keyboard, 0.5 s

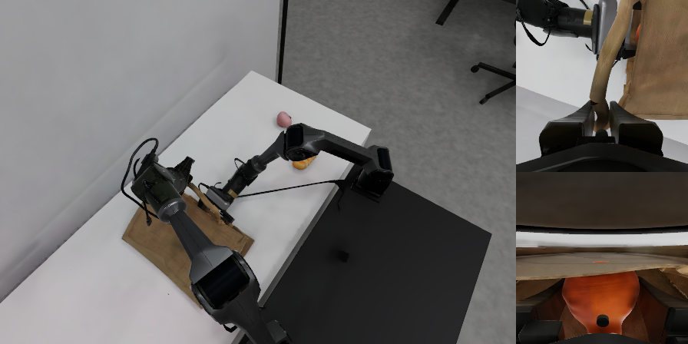R -188 972 369, -64 27 -72, 75 0 -66, 74. L -210 740 404, 4 88 48, -54 42 -73, 16. Camera 1021, 0 86 51, 100 0 0

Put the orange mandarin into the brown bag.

R> d2 w2 z14 L> x5
